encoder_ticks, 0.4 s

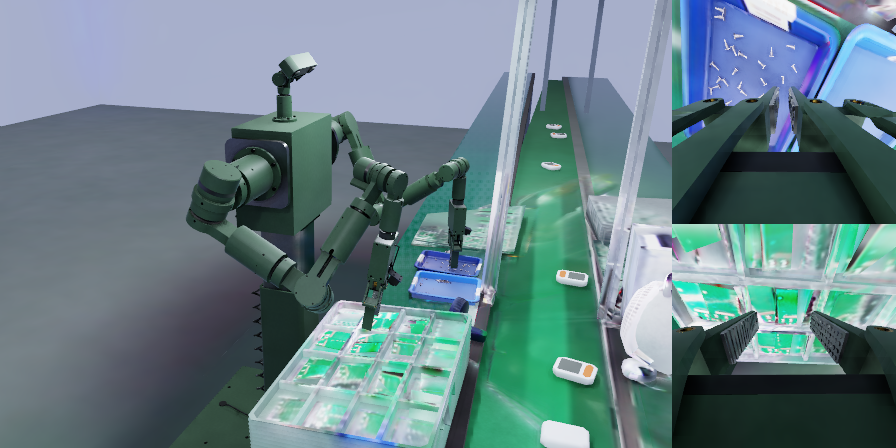R joints 156 -83 54 93 68 -141 -116, 413 -331 186, -15 -1 -99, 6 -100 0, 64. L joints -116 -98 104 -100 1 127 -36, 496 388 47, 0 0 -100, 36 -93 0, 12. Torso joints 188. Base. Head 0 51. Camera 779 -1585 901, -32 88 -34, 94 34 0
3820,1102,2665,3102,2826,440,729,64,730,932,3231,912,2064,3491,1635,12,188,0,0,2048,2048,2633

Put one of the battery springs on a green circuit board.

3820,1102,2665,3102,2826,440,729,63,732,938,3220,953,2063,3446,1628,13,188,0,0,2048,2048,2633
